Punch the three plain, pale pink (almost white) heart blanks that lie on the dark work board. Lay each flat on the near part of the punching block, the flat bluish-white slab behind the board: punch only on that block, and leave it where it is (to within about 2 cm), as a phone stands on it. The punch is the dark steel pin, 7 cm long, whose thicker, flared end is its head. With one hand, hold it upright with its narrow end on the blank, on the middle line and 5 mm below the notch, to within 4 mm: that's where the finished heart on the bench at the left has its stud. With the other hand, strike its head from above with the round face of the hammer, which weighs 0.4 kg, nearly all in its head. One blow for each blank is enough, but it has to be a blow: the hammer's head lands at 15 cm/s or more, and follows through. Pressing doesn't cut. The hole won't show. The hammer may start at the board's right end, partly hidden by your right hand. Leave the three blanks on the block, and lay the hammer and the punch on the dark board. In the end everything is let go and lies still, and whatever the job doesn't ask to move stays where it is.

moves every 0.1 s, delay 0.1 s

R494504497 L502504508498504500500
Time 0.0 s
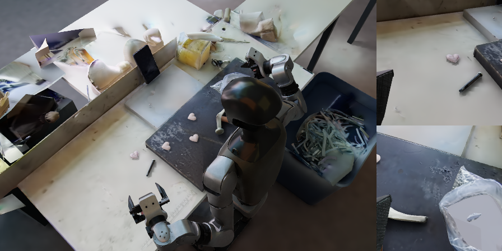C558 R548737457425560526536505593082e595734417 L467737342457526586589497545083e525745312

R488509493500499498500 L503508515495507500500
R472519484500497496492 L508518535489517501492
R459528478500495494492 L511525551484524503492e486491489
R448536471500494493489 L515533563480531503489e472489488
R445540468500493492493 L519536569479535502493
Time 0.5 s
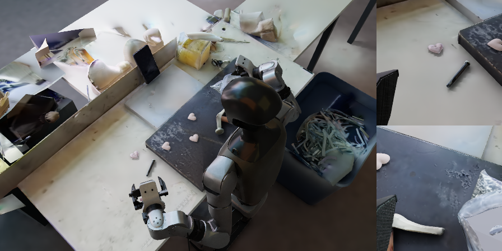C558 R537744451426564523533504594073e590738417 L470744355475539589597502526074e520744311

R444542466500493491490 L519539570478535501490
R444542466500493491493 L519541568477534500493
R446540469500494491490 L519542563477532499491
R449538471500494491493 L518542558477530499494
R463528478501495493495 L514535540482522500495
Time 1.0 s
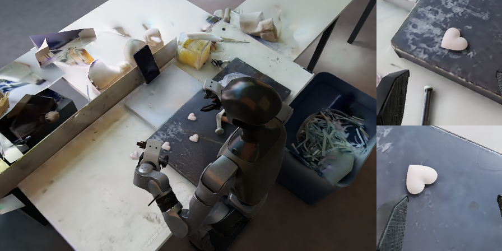C558 R512762437432572516526503597058e573746413 L477758386519565574596505471059e497739318

R474519485502496495500 L510527525486515500500
R486507493502497498500 L505515511493507500500
R491501496 L500504506498503501500
R495497497 L498498502
R495496497 L498495503
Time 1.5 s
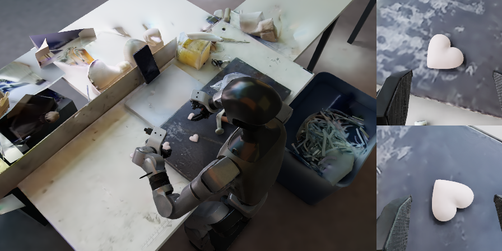C558 R505770433437576514523501597054e565748410 L480767395531575558589498455056e489738330

R495496497 L498495503
R496496498 L497495503
R496496498 L497495503
R497496498 L498495503
R498498499 L498497502
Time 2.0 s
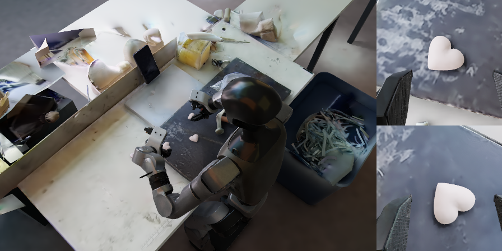C558 R504769433436576513521501598054e565748410 L480767395531575558589499454056e489738330

L499498501
hold
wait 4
R501507503500502500500 L501506503500501500500
R502515506500503500500 L502512506500502500500
R502517506500503500491 L504520508499503500495
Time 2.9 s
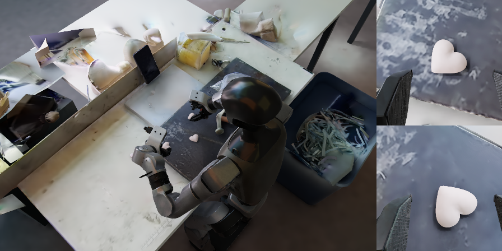C558 R504770432436575513522501598054e565748409 L480767396531575559589500454056e489738330

R501514505501502500491 L504526507499503500495
R500509502501501500491 L503522504499502500493
R501508501500500500495 L501516501499502501495
R501505501500500500494 L501511499499501500493
R501504500 L502510499499501500495
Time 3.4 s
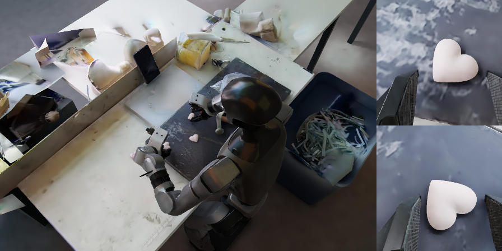C558 R504775434436575515524500597041e566749405 L481774398532575558588500452046e490740333

R501504499499500500485 L503507499500501500494
R502504499499501499486 L503506499
R503504500499501499493 L503505499499500499485
R503504499499501499493 L502505499499500499486
R503504499499501499493 L502505498499500499492
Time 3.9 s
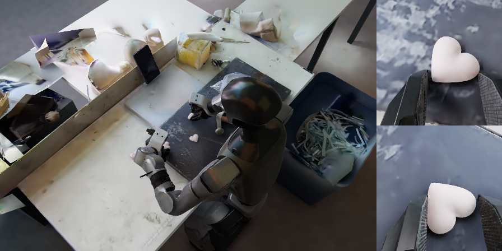C558 R503775434435574516523500597032e566750405 L481775399532575558587500451033e490740333

R503504499 L502504498499500499493
R503504499 L502504498499500499494
R503504499 L502504498499500499504
R503504499 L502504498
R503504499 L502504498
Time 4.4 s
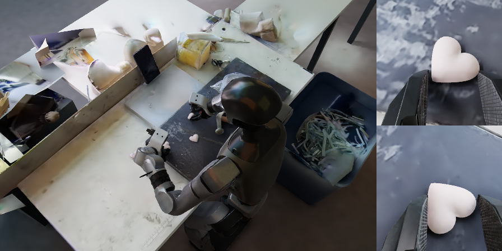C558 R503775434435574516524500597032e566750405 L481775399533574558587501451032e490740333

R503504499 L502504498
R503504499 L502504498
R503496499 L502495498
R503489499 L502487498
R500478503 L500477505499496500500
R495471507500498500490 L496469514500493500500
R488479521500497500490 L489476534501482500500
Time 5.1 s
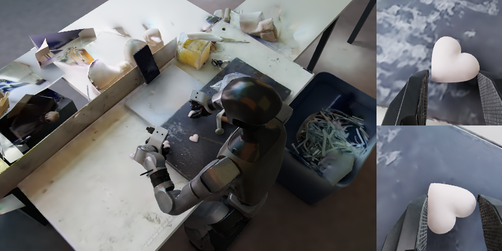C558 R503769436436575517524499597032e563747410 L480770400530576558589500455032e490739337

R482491531499497499504 L485489548500474499500
R476500542498496499500 L480499559499466500500
R473502549498496500490 L475505560497462500500
R479510539498497500490 L478511548496468501500
R485518527498498500504 L479517532496475501500
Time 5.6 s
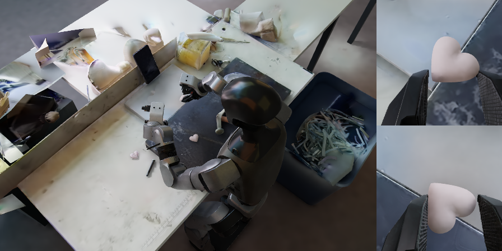C558 R494766452436576514520498598032e556740420 L475766425506574567600498493032e492739355

R493519514 L484520514497486502500
R495515506499499502490 L492518507499495502500
R496508502 L495512504
R497506501500500502504 L500509504
R497501501500500502515 L500503503502501501515
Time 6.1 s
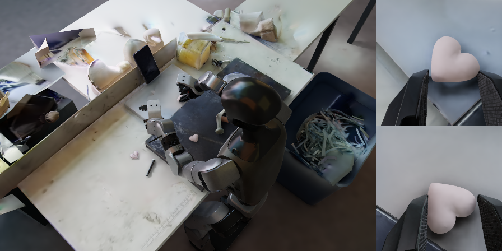C558 R492775456437577512518500598032e553738422 L471775430494577564599499511032e497738364

R497498501500500502514 L501498503501501501515
R498498500499500501509 L502498502501501501509
R498498499 L503499502
R499498499 L502498502
R499498499 L502499502
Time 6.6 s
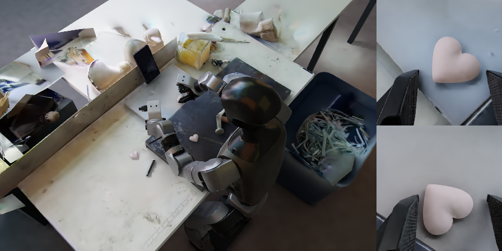C558 R491775457436576513519499598045e553738422 L470775430493576565599499511046e497739364

R499498499 L503499502
R499498500 L502499502
R499498500 L502499502
R499498500 L501499501
R499498501 L501499501
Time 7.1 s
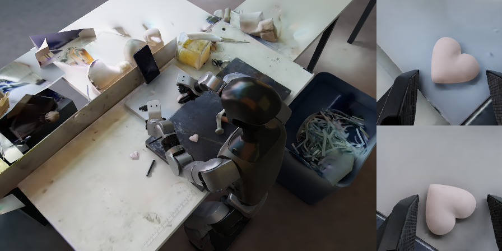C558 R491775457436576512519501598045e553738422 L470775430493576565599500511046e497739364

R499498501 L501499501
R499498501
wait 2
R500492501501500500508 L500492500500500500508
R500485501501500500508 L500485500500500500508
R502479495500496500505 L499476495497501500500
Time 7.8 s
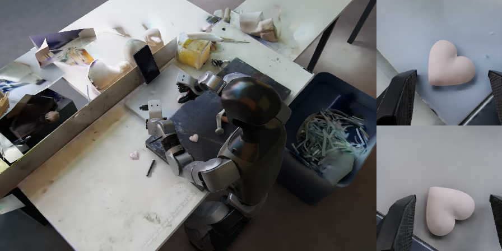C558 R491773457435575512519501598051e553737422 L471774430494575565599500510051e496738363

R504477490500492500500 L497469490494502501500
R507484476500481499500 L497476473485507503495
R511493464500472499500 L498488458478511503495
R513501453500464499500 L496496442470514504491
R513500449500459500500 L499499436465516504494
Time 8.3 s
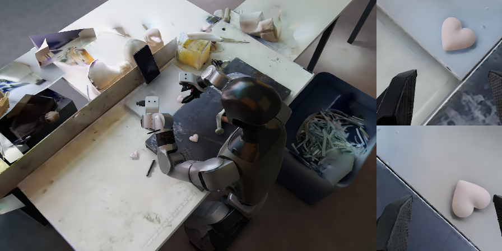C558 R494766449435576496494500600053e558736425 L469764420496586550600505500048e488731361

R513500448500457501500 L501500433463518504491
R515501449499457501500 L502502431462518503494
R516502449499457500500 L501502434464516503492
R517502450499458500500 L499501437466515503494
R517502452499460500500 L499512452474511502495
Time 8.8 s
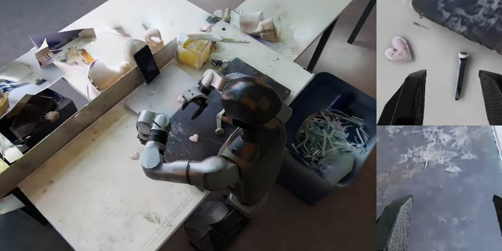C558 R501766426450575457435500576053e564736427 L468762391495600500595505469035e477715353

R517501456499462500500e498490508 L498521464482508501500
R513501467499472500500e499489509 L497523483492503500500e500502499
R511502475498481499500 L494520494e501503501
R505502485497491499500 L497512499
R502500495499497500500 L496504502501497501500
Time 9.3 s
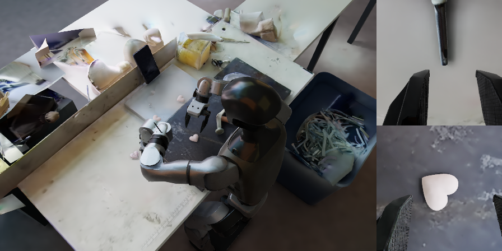C558 R507766411475575439408501539053e563733429 L468771379493597479590497457031e476713351

L496499502501497501500
L496498502501497501500
L495497502502497501500
L495497502502497501500
L496497503502498501500
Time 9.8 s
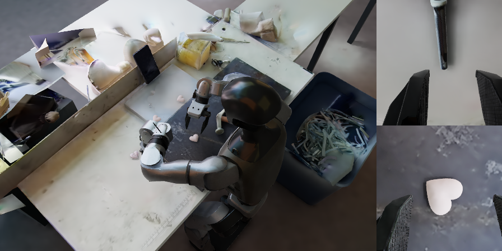C558 R507766410476575439407501537053e563733429 L468772379493597478591497458031e476714352

L498498502
L498498501
hold
hold
hold
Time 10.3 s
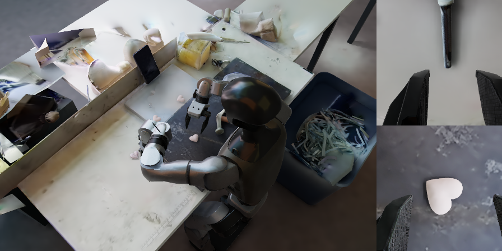C558 R507766410475575438408501538053e563733429 L467771379493598479591498459031e476714351

hold
R499506496 L499507500500498500500
R499512492 L497515500500496500500
R499520490 L497521500500496500500
R500525490501498500500e499502498 L497521500500497500500
R500521494502498500492e498498501 L498517501
R501515496501498499492 L498513501
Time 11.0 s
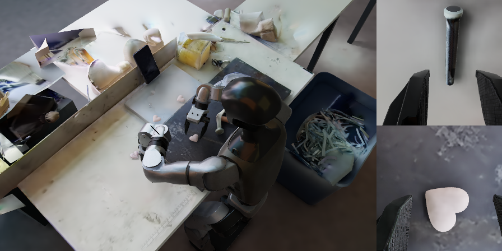C558 R506772407475574438408501538052e563735428 L467778379494598479593497464031e478718352

R501509498500499500492 L499510500
R501507500500499500495 L499509500
R500504499500499500493 L500509499
R501504499500499499495 L500509499
R501504499501500499485 L500506499500500500469
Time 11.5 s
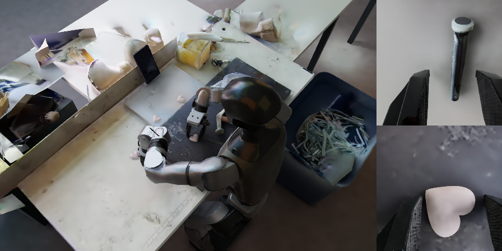C558 R506775406476574437407501537039e562734428 L466782379494598479594498465031e479721353

R502505500501500499487e500495504 L500504500500500500469
R501504500501500499492e500495504 L501504499499501500484
R502505500501500499493 L501504498499501500491
R502505500501500499493 L502504498499502500492
R502504500 L502504498499502500492
